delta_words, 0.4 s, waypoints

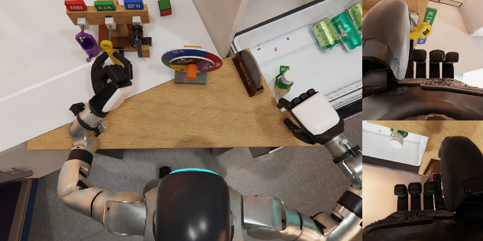R 283 800 165, -57 81 16, -48 -49 73, 36, tips -65 74 187, -70 128 192, -56 85 122, -74 95 116, -93 101 109. L -184 740 313, 4 -11 99, -96 28 7, 14, tips -24 -78 193, -25 -114 197, -29 -83 134, -49 -87 131, -70 -93 128. Camera 878, 0 98 18, 100 0 0

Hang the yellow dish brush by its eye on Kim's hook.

R right 0 open 1t500501500i500499500 L right 5 down 3 away 12 tipnear 1 tipleft 1 close 14t500500500i500500500
